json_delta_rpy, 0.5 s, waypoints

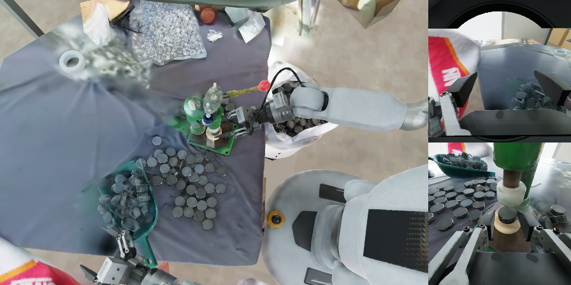R 441 -212 52, 82 43 -37, 46 -89 0, 40. L 650 201 189, 95 -17 -25, -17 -99 3, 98. Camera 374 58 934, 7 -25 -97, -96 -27 0

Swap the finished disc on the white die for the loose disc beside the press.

{"right": {"position": {"x": -2.5, "y": -2.8, "z": 9.2}, "grip": 0.12}}
